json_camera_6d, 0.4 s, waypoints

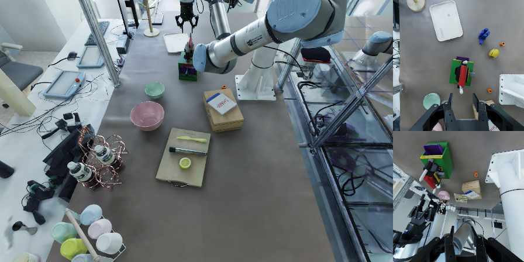R 169 -740 1227, -28 94 -17, 96 29 -2, 44. L -57 -624 1262, -1 59 81, 100 1 0, 55. Camera 1000, 1 -59 -81
{"right": {"position": [0.169, -0.740, 1.227], "rotation": [-0.030, 0.168, 0.985, 0.958, 0.285, -0.019], "gripper": 0.044}, "left": {"position": [-0.057, -0.624, 1.262], "rotation": [0.010, -0.806, 0.591, 1.000, 0.011, -0.001], "gripper": 0.055}}

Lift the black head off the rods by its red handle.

{"right": {"position": [0.184, -0.760, 1.213], "rotation": [0.096, 0.291, 0.952, 0.957, 0.236, -0.168], "gripper": 0.045}, "left": {"position": [-0.050, -0.647, 1.297], "rotation": [0.155, -0.796, 0.585, 0.988, 0.129, -0.086], "gripper": 0.055}}
